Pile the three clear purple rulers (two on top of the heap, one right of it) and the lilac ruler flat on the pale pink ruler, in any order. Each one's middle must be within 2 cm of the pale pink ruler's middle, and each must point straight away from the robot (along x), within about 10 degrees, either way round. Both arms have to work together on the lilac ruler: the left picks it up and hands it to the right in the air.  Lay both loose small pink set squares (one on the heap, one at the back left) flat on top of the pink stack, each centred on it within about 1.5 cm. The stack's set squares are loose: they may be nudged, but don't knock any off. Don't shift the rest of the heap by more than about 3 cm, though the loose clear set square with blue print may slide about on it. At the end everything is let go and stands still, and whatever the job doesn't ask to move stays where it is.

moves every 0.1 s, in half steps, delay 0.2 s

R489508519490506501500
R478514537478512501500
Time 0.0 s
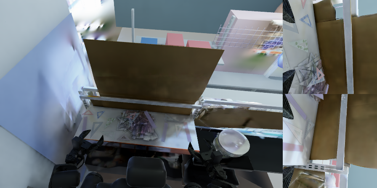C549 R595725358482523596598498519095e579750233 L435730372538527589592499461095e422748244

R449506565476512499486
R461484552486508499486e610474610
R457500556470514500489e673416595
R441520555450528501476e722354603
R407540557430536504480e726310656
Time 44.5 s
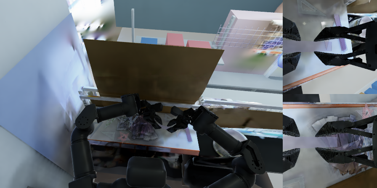C549 R553734378452587513527500596027e626677301 L544732380562577483474501404027e434669346

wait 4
L500500500498500500520
L500500500498500500520
L500500500500500500516
L500500498500502500507
hold
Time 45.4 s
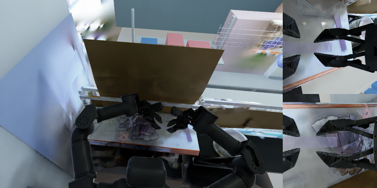C549 R553734377452587513526500596027e626677301 L544732380562577483474500403042e434669346

hold
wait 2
L488484503
L478466505
R522502501500516500490 L451448517
R544506500500534500490 L433442522
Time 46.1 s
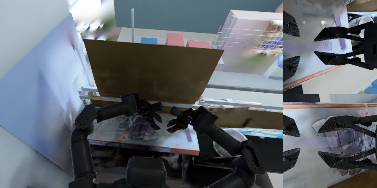C549 R553734377452587513526500596027e626677301 L543732380561577482473500404046e434669346

R558508497500548500490 L417450530
R562510495500554500490 L413462527
R564508495500556500490 L415472526e445510481
R564508495500558500490 L423476524e453516482
R566510497500558500490 L445484515
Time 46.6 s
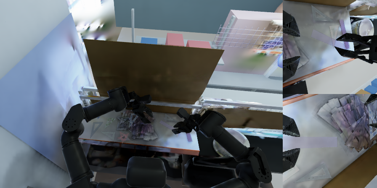C549 R566736377461587530561500579027e630678293 L524719386561577483473500404046e421664341

R570512496500558500490 L459488512
R572516496500560500490 L478494507
R572520494498560500490 L492496504
R568526492498558502490
R564530491498558500490
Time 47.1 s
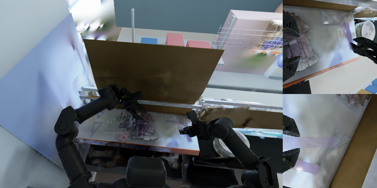C549 R582738377482586547593499536027e633680284 L513716389562577483473500404046e415666339

R553544487498536500490
R542554490498516500490
R526546493498508500490
R506538494
R498520496500498500516
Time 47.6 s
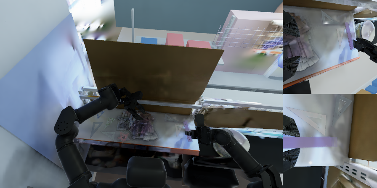C549 R596746376499586551600500503027e636682276 L513716389562577483473500404046e415666339

R498508496500498500516
R500500500500500500513
R500500500500500500506
hold
hold
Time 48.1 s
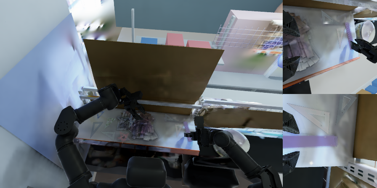C549 R597750375499587550600500503041e636683275 L512716389562577483473500404046e414666339

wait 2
R500476498
R500452496
R503426484
R502416468
R502432466
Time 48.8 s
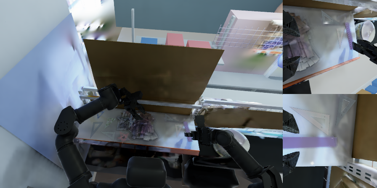C549 R596747374498587549600500503042e636682275 L512716389562577483473500404046e414666339

R503452472
R503476484
R504490498
hold
hold
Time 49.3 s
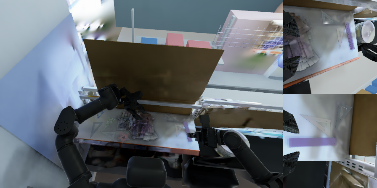C549 R596733367498587550600500503042e636679269 L512716389562577483473500404046e414666339

hold
hold
hold
hold
hold
